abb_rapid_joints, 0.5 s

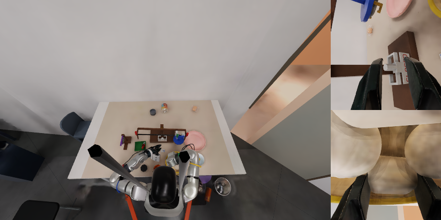R joints -107 -29 105 -23 41 85 45, 248 -118 42, 16 -45 -88, 95 30 2, 45. L joints -31 68 -27 -37 3 10 -26, 298 47 156, 60 -71 -37, -46 7 -88, 25. Camera -71 -6 1077, 63 2 -78, 3 -100 0
T_ROB_R: MoveAbsJ [-107.1,-28.8,104.5,-22.8,41.0,85.4,44.9], vmax, fine, tool0;
T_ROB_R: g_MoveTo 44.9;
T_ROB_L: MoveAbsJ [-30.7,67.9,-26.5,-37.1,3.4,10.3,-26.3], vmax, fine, tool0;
T_ROB_L: g_MoveTo 24.8;

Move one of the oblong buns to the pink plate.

T_ROB_R: MoveAbsJ [-125.0,-46.2,117.4,-34.6,35.3,66.3,52.9], vmax, fine, tool0;
T_ROB_R: g_MoveTo 42.3;
T_ROB_L: g_MoveTo 25.6;
